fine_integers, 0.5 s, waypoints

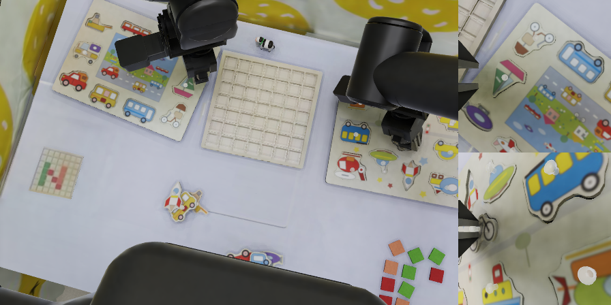R 387 -303 31, -22 -54 -81, 95 -30 -6, 6. L 405 152 73, -3 3 -100, 85 52 -1, 17. Camera 149 20 821, 15 4 -99, 26 -97 0
38651,-30314,3128,21832,16308,-7451,647,40455,15159,7292,-15157,-27019,-208,1691

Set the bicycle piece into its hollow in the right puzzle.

38191,-30140,2836,21916,16072,-6534,0,40447,15160,7285,-15158,-27017,-225,1740
